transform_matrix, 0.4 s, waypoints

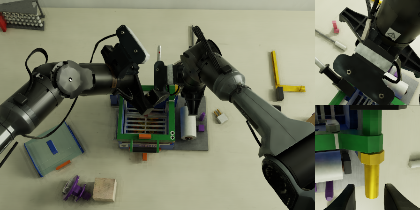R 385 -105 122, 23 -4 -97, 97 -1 23, 28. L 336 -2 257, 40 -66 -64, -84 -54 3, 99. Camera 3 2 849, 42 -3 -91, 0 -100 4
right matrix: 0.020 0.973 0.232 0.385 0.999 -0.011 -0.040 -0.105 -0.037 0.232 -0.972 0.122; gripper: 0.028
left matrix: 0.362 -0.843 0.397 0.336 -0.527 -0.537 -0.658 -0.002 0.768 0.029 -0.639 0.257; gripper: 0.099

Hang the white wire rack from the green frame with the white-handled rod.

right matrix: 0.268 0.917 0.295 0.402 0.959 -0.284 0.010 -0.109 0.093 0.280 -0.955 0.166; gripper: 0.029
left matrix: 0.362 -0.843 0.398 0.336 -0.528 -0.537 -0.658 -0.002 0.769 0.028 -0.639 0.257; gripper: 0.100
